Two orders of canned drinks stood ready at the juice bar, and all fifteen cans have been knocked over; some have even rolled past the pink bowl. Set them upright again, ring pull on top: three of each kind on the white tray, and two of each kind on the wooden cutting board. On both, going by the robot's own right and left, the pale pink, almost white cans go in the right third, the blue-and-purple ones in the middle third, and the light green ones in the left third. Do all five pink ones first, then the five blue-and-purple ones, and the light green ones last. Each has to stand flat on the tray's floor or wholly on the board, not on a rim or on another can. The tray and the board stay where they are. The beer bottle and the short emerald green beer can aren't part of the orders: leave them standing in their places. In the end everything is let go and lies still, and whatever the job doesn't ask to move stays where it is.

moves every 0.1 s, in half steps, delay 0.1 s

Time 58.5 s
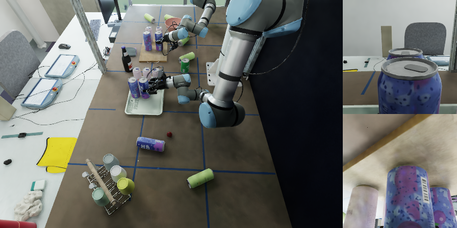C555 R470724604435553554437501423066 L449726466404528505505500600066

R500496498500500500522 L500498500500500500523
R500496498500500500522 L500498500500500500523
R500498498498500500522 L500498500500500500523
R505490493498500500518 L520494498500500500522
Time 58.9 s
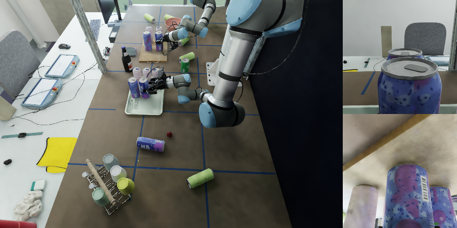C555 R470724604435553554437501423078 L449726466404528505505500600074

R511484489 L542490496500500500506
R526468479 L573482483
R537454470 L600474472500500498500
R550436461 L596474430501502486500
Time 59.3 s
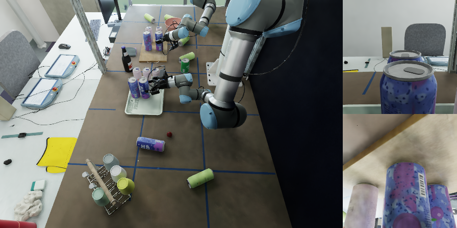C555 R471722603435553554437500423088 L453725465404528505505500600088

R560420454 L582476392500502476500
R556414456 L556484356498504454500
R552412459 L534492334496506436500
R541422468 L517494324494506418500
